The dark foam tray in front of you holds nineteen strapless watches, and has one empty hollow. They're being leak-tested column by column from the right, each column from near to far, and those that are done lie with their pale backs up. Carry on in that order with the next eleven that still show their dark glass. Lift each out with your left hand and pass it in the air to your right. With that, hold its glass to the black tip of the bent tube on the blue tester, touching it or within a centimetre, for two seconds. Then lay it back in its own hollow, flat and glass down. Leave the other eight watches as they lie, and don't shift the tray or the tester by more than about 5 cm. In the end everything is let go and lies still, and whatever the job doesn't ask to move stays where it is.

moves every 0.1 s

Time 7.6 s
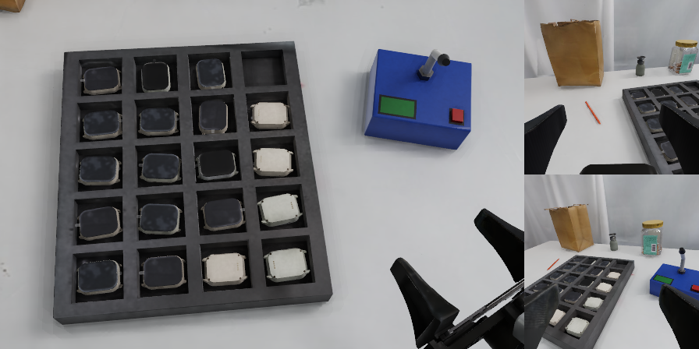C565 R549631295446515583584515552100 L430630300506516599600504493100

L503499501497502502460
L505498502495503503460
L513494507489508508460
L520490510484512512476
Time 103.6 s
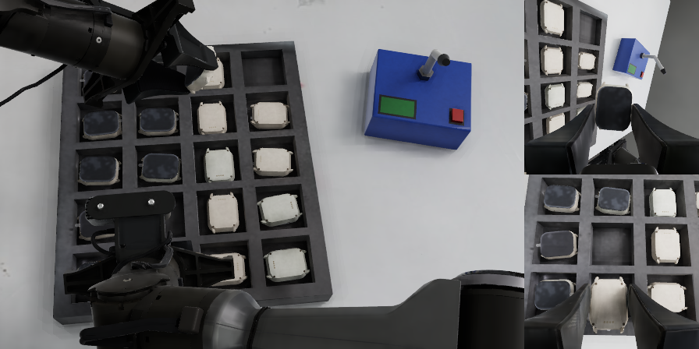C565 R480664298493588547599502510037 L492633340573566519563425518038

hold
hold
hold
hold
R500505500501501500490
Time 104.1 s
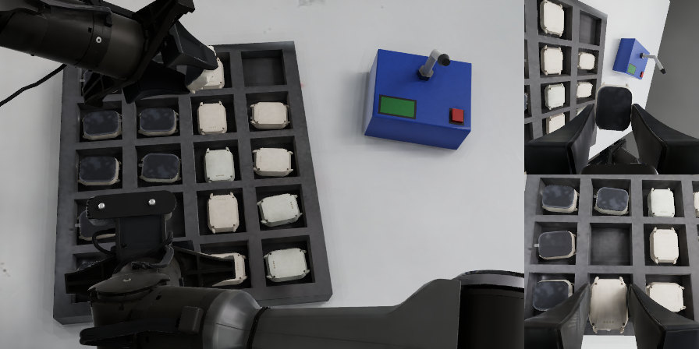C565 R481664299494588547599502510037 L492633340573566519563425518038

R500510500
R499515500
R498518499
R496518498
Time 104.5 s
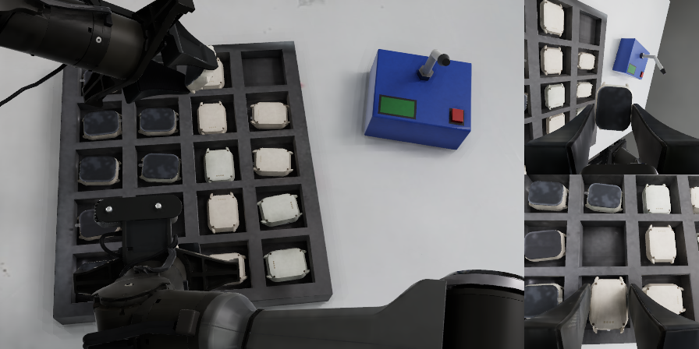C565 R482668299497588548600500508037 L492633340573566519563425518038

R495516498
R495513498
R495512498
R495510498
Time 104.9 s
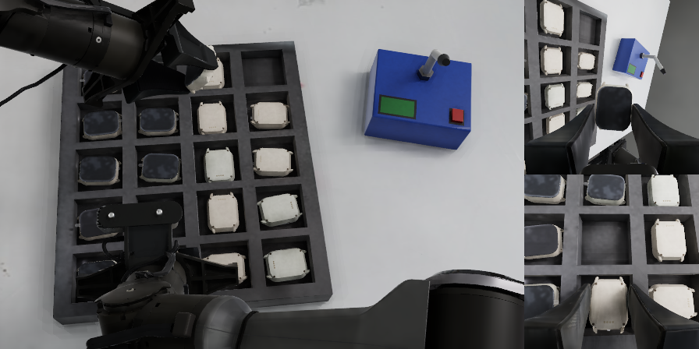C565 R482671299496588548600501508037 L492633340573566519563425518038

R495508498
R495506498
R496505498
R496504498500498501514
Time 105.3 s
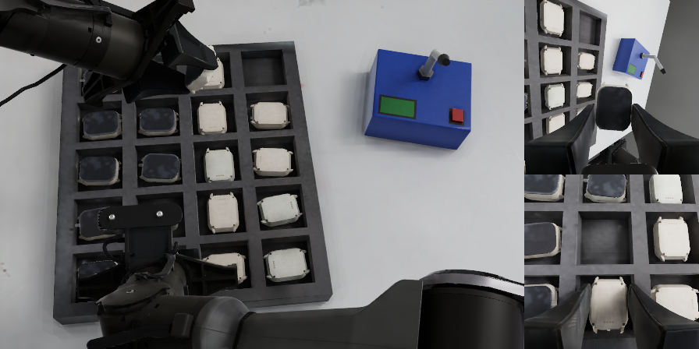C565 R482672299495587548600501508039 L492633340573566519563425518038

R496503498500498501505
R496503498
R499504498
R499503498
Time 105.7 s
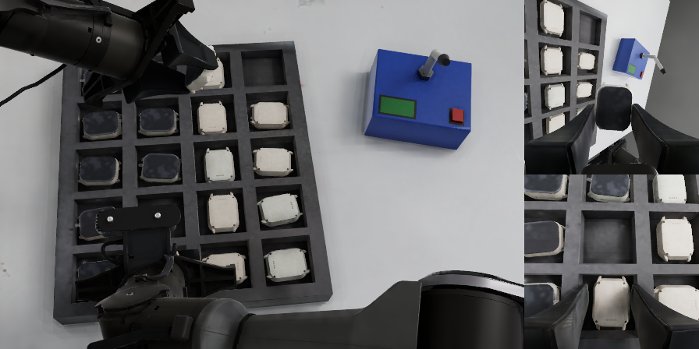C565 R481673299495587548600501509042 L492633340573566519563425518038

R498502498
R498501499
R499501499
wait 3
R500493500
R500484500
R500469500
R499455500
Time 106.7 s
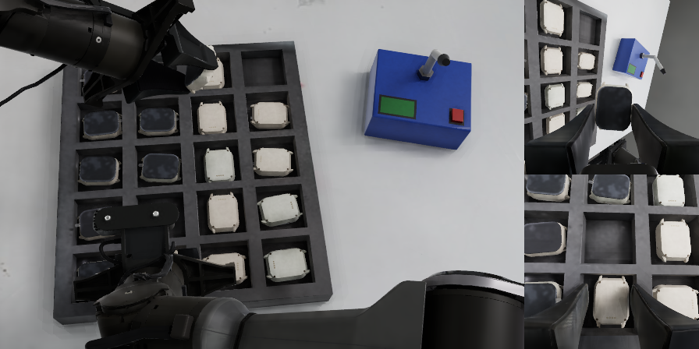C565 R481670299495587548599500510042 L492633340573566519563425518038

R517455506492508501511
R535463512484514500511
R555478515473522502506
R565487514466526504500
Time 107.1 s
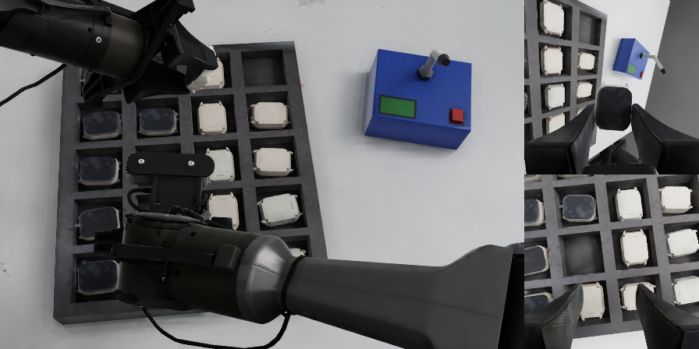C565 R492660303500595532600502493052 L492633340573566519563425518038

R560488507462527512500
R552487500461527518500
R536478498465526527500
R524470500469526533500
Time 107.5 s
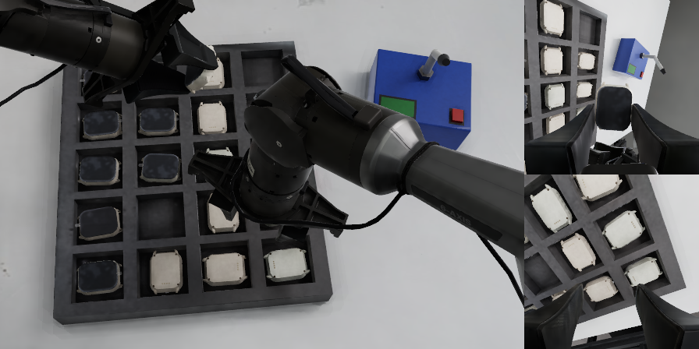C565 R509657306484599493590511457052 L492633340573566519563425518038

R514460509477526539500 L505498499497497497490
R508452517483527542500 L509497499493495494490
R508445528491527544500 L521492497483490487490
R509440537497528544500 L530488495475486480490
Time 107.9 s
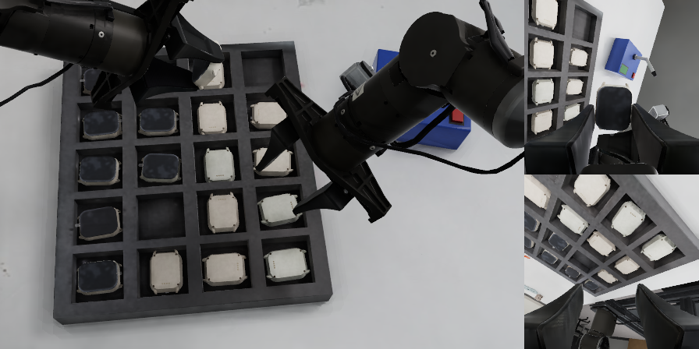C565 R513645313441580489559534427052 L495630341577561520554422530038

R515436545504529543500 L538484494466482475490
R521434550509530540500 L542482494461481472490
R520441552512528535500 L539483495460482473490
R517448552514527530500 L535484496461484474490
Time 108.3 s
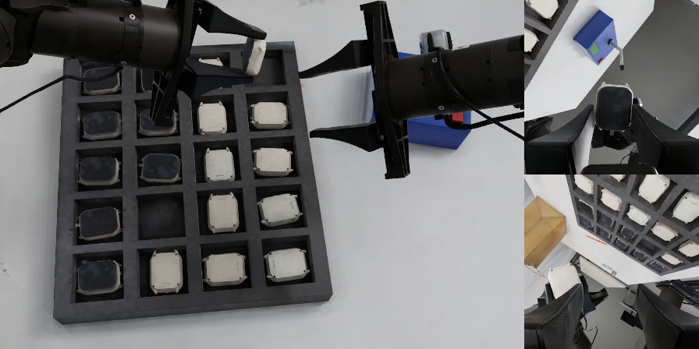C565 R519628329415549518513553416052 L507623340589542518520429568038

R502467539511518519500 L525490498469489480490
R490482525507510510500 L517494499477493486490
R490490512505503505500 L510500499487497493490
R493494506503501503500 L506503497492500497490
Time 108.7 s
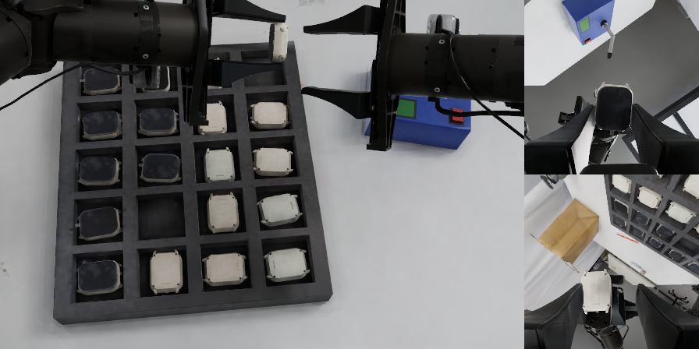C565 R518624337413538531497559419052 L512620341593532519502444583038

R497493504503500502500 L505505496496501499490
R499492503502501502500 L504505496497501500490
R499492503502501502500 L504505496497501500490
R499492503502501502500 L504505497497501500490
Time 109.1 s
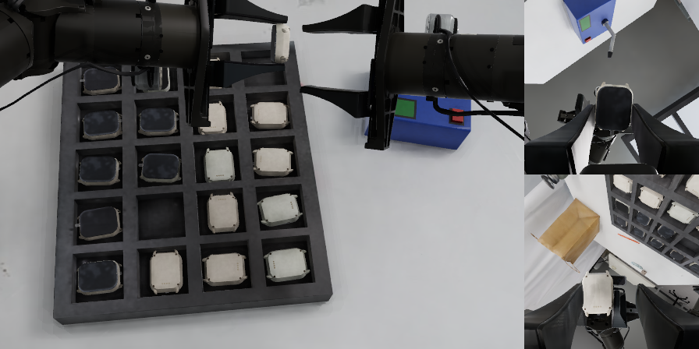C565 R517624337413538532496559419052 L512620340593532519502445583038

R499492502 L503505498
R499494502 L502504498
R500495501 L501501499
R500496501
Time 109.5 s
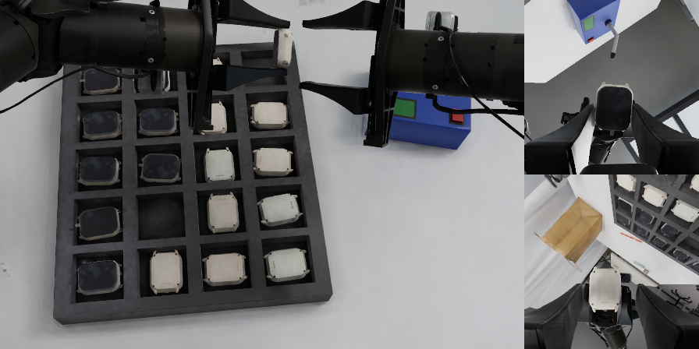C565 R517623338413537532495559420052 L513621340593532518502446584038

R500497500
R500498500
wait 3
R492503504
R484507510501499500500
R483508510
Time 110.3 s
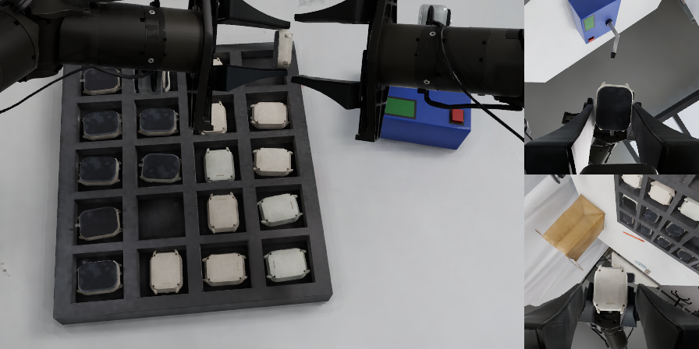C565 R514623340412536533496562421052 L513621340593532518502447585038

R487511509
R493509505
R496507503
R498506502
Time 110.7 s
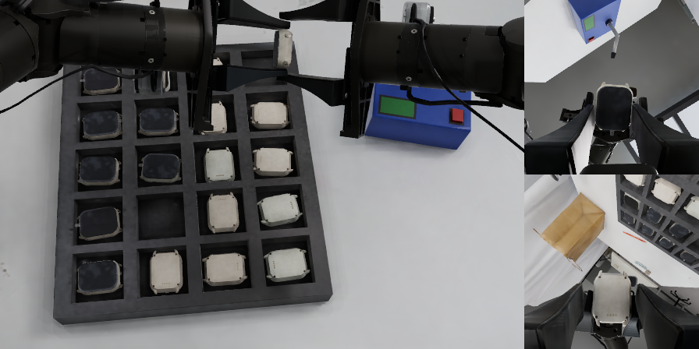C565 R512624341412536533496562422052 L513621340593532518502447585038

R499507502
R500507502
R500507502
R500505501498500500495
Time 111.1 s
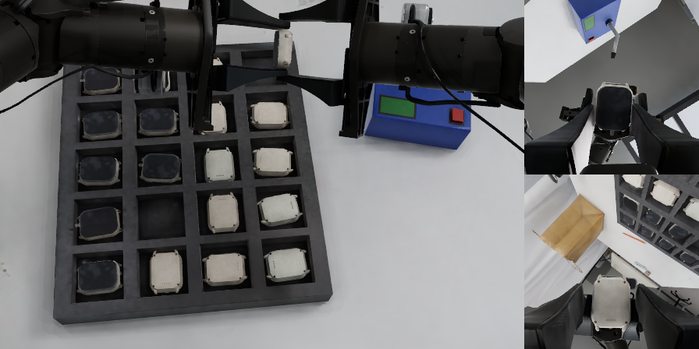C565 R512625341413536532496561421051 L513621340593532518502447585038

R500503501499500500495
hold
hold
hold
hold
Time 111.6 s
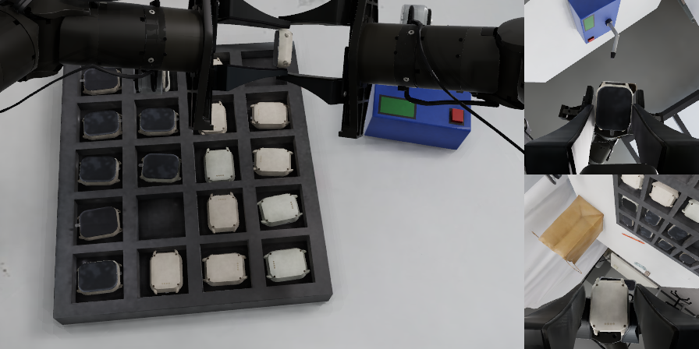C565 R512625341413536532496561421048 L513621340593532518502447585038

R500500500500500500480
R500500500500500500480
R500500500500500500490
R500499500500500500492
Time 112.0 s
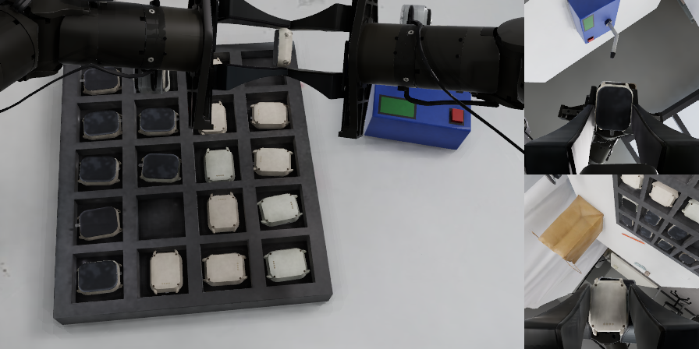C565 R512625341413536532496561421037 L513621340593532518502447584038

R500499500500500500492
R500500500500500500492
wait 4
L500500499500500500514
L500500499500500500512
R507497497 L492498498500500500507
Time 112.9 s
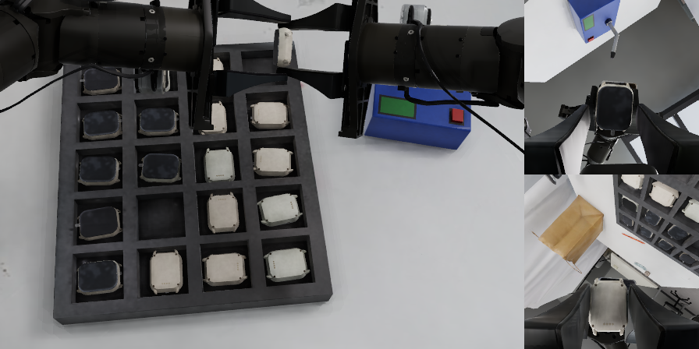C565 R512625341413536532496561421037 L513621340593532517503447584049

R513494495 L484496497
R525502488505498492490 L475500493507504504500
R535510481510496484490 L468505490515508509500
R540527479518493471490 L471518487527515517500
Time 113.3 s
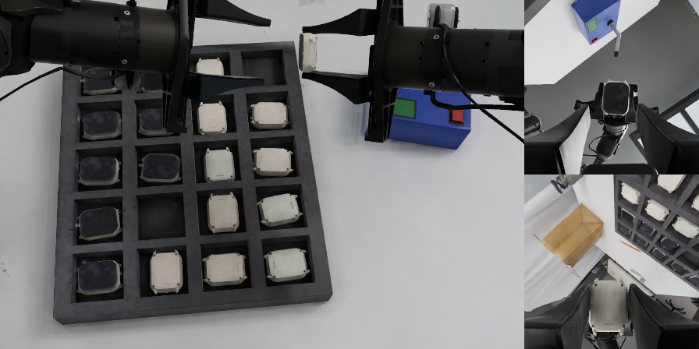C565 R520626339416542534503566425037 L507621337593535515510440579049

R542540480523491462490 L476529485537521522500
R544545487527489456490 L479536485542527524492
R546544492529488455490 L479538487543530525492
R547537497530486454490 L477538489542532524500
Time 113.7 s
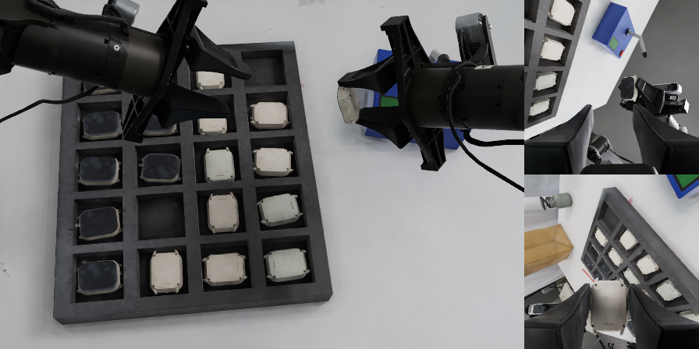C565 R534640335436566540544574449037 L501631332584553507547420538042

R546531499530484454490 L477537491541534523500
R544522502530481454490 L477536494540536522500
R542515504530480454490 L476536496539538522500
R540506508531480455490 L476536499538540522500
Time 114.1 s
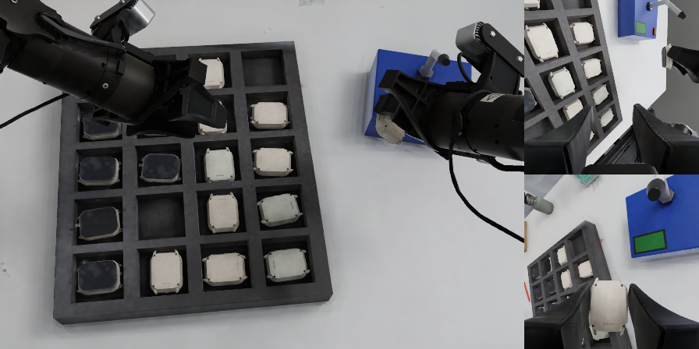C565 R548648337462576553583553484037 L494642328571571500569431480042

R538499511532481455490 L476534502538541521500
R539484516537492460490 L475532505536542520500
R540471521543502466490 L474530507535544520500
R528463521544496464490 L474530508532545519500
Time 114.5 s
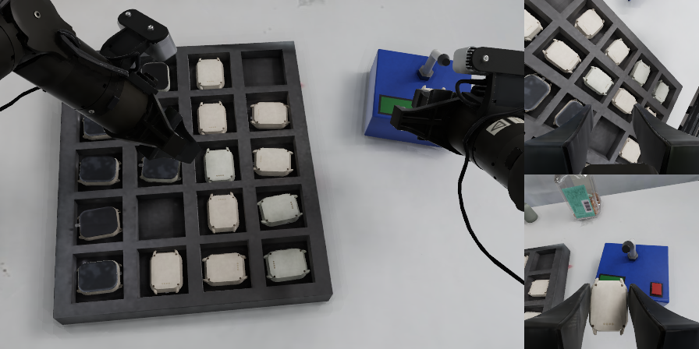C565 R560645342486561578599515506037 L486652327553585498557463427042

R516461519541486457490 L474530509531547519500
R504472518532483459490 L476531511527545518500
R496485519524483466490 L478533511524543517500
R495501518514489480490 L484533508516528511500
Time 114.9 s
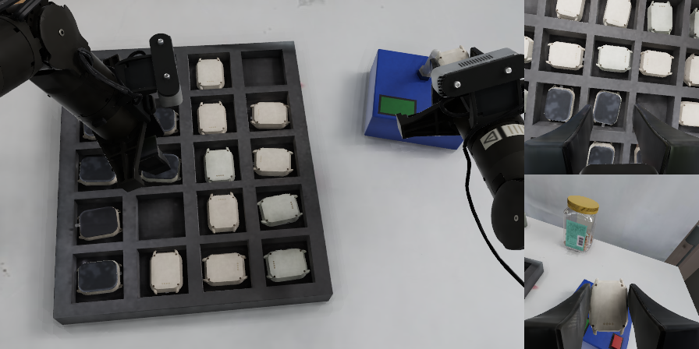C565 R562636349491536593594472520037 L479661329537593500516494402042

R498509516507494490490 L491532505509515506500
R501507509503497496490 L495522502504505503500
R501502504 L497512502502502502500
R500497502 L498506501
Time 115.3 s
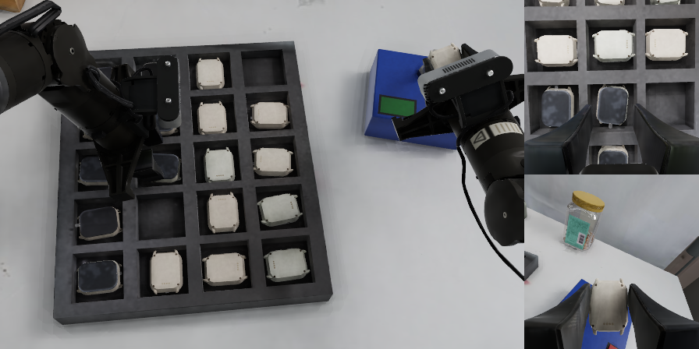C565 R562640352490535593591465523037 L478667329534594501508498400042

R500496502503500500490 L498504501
R500496501 L498504501
R500496501 L498504501
R500497501 L498504501
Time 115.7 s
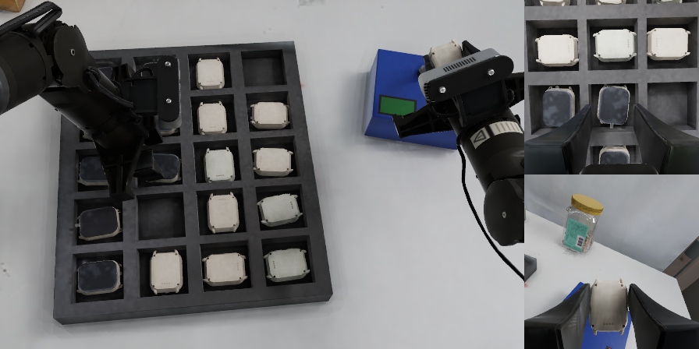C565 R562639353490533594591465522037 L478668330534594502508499400042

L498503500
hold
hold
hold
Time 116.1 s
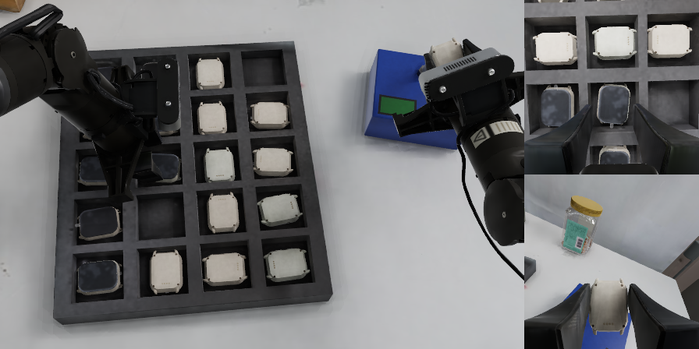C565 R562639353490532594591465522037 L477668329533594502508500400042

hold
L500502500
L501504499
L501505499
L501505499
L501505500
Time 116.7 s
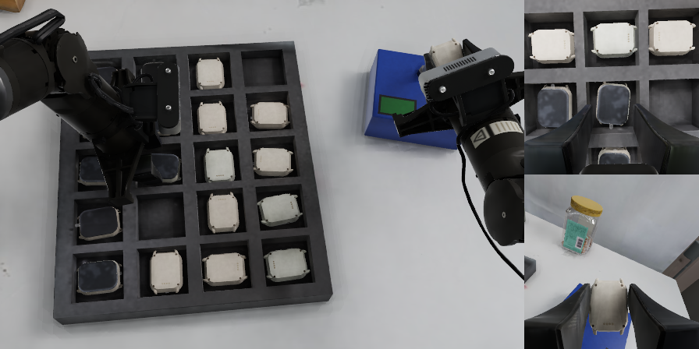C565 R562639353490532594591465522037 L477670329533595502507500400042

L502504500
L502504500
L502505500
L502505500
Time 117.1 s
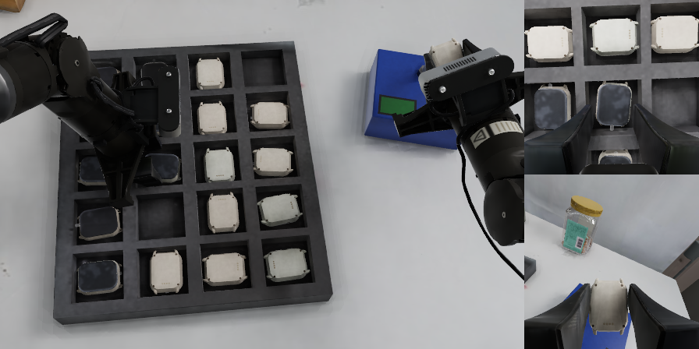C565 R562639353490532594591465522037 L477672329532595502507500400042

L502505500
L502504500
L502504500
L502503500
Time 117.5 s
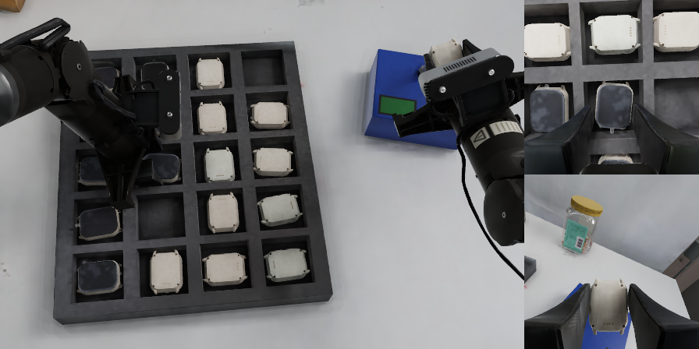C565 R562639353490532594591465522037 L477673329532595502507500400042

L502501499
L502500500
L502500500
L502500500
L502499500
hold
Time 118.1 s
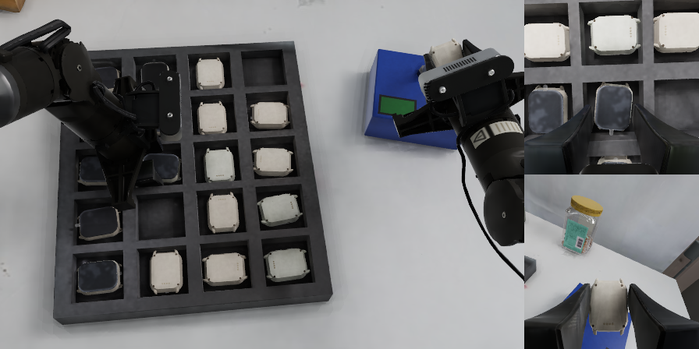C565 R562639353490532594591465522037 L477674329533594502507500400042

hold
hold
hold
hold
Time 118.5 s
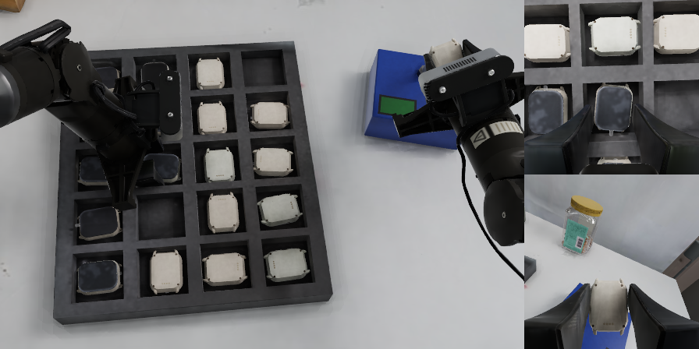C565 R562639353490532594591465522037 L477673329533594502507500400042

L500500500500500500487
L500500500500500500487
L500500500500500500490
L500500500500500500491
L500500500500500500491
L500492500
L500484500
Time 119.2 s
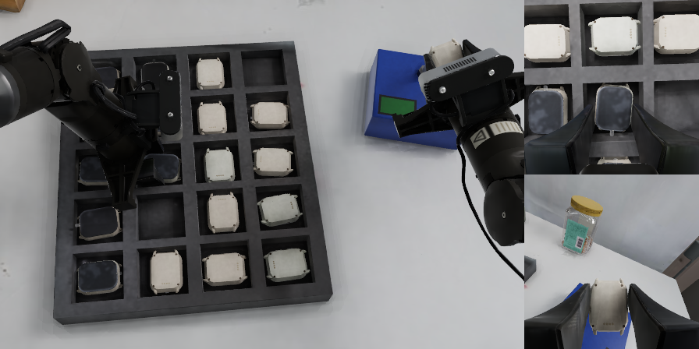C565 R562639353490532594591465522037 L477673329533594502508499400039

R499496496 L500470500
R499492492 L500457502
R487485485498497504490 L503457505497489496490
R475481481495495508490 L505462506493479492490
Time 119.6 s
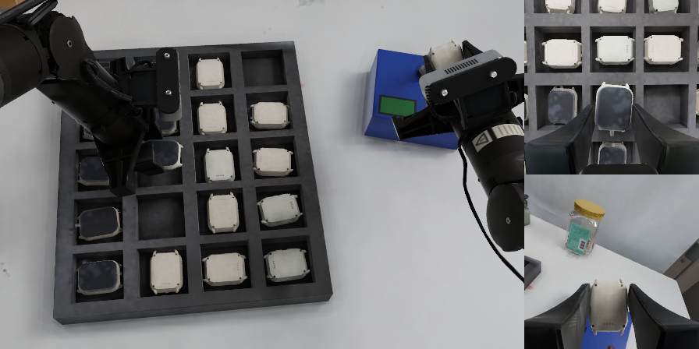C565 R559636350487533594591466524037 L478663330535594502513497401038

R452487483488490514490 L507471509487466487490
R435493487482487519490 L508475513484457484490
R425499488478485517490 L509476518481452481490
R421502486477484511490 L509476520480451480490
